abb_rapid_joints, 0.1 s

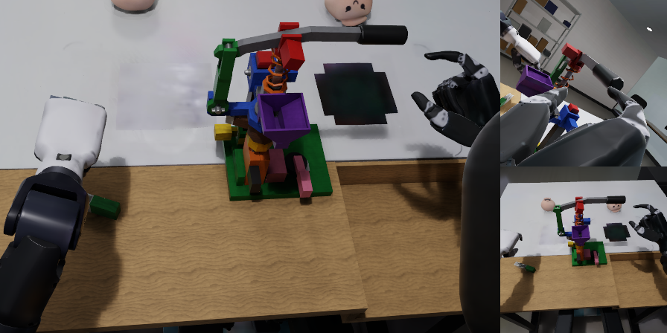R joints -28 -34 22 -12 28 -7 -12, 467 -140 322, 25 95 19, 74 -31 60, 43, tips -3 91 170, -5 152 186, -16 93 120, -33 96 122, -55 97 120. L joints -26 39 -5 -24 62 7 -52, 486 289 161, 37 6 -93, 90 -25 35, 36, tips 0 108 159, -1 167 168, 8 104 106, 27 105 107, 46 109 110. Camera 3 195 849, 53 -16 -83, -9 -99 13
T_ROB_R: MoveAbsJ [-27.7,-33.9,21.6,-11.9,28.0,-6.9,-12.1], vmax, fine, tool0;
T_ROB_R: g_MoveTo 43.4;
T_ROB_R: Set_thumb [-3.4,91.1,169.5];
T_ROB_R: Set_index [-5.0,151.8,186.3];
T_ROB_R: Set_middle [-15.5,93.1,120.0];
T_ROB_R: Set_ring [-33.3,95.6,122.2];
T_ROB_R: Set_little [-54.8,96.7,119.6];
T_ROB_L: MoveAbsJ [-25.8,38.5,-5.4,-23.7,62.1,7.0,-51.6], vmax, fine, tool0;
T_ROB_L: g_MoveTo 36.0;
T_ROB_L: Set_thumb [-0.3,108.5,158.8];
T_ROB_L: Set_index [-0.6,166.8,167.7];
T_ROB_L: Set_middle [8.4,103.7,106.2];
T_ROB_L: Set_ring [27.1,104.8,106.9];
T_ROB_L: Set_little [45.7,109.1,109.5];

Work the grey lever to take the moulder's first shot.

T_ROB_R: MoveAbsJ [-27.4,-33.1,22.1,-14.3,17.7,-5.2,-17.0], vmax, fine, tool0;
T_ROB_R: g_MoveTo 50.5;
T_ROB_R: Set_thumb [-3.4,91.2,169.4];
T_ROB_R: Set_index [-5.0,151.4,186.3];
T_ROB_L: g_MoveTo 42.0;
T_ROB_L: Set_thumb [-0.2,109.1,158.6];
T_ROB_L: Set_index [-0.6,166.6,167.7];
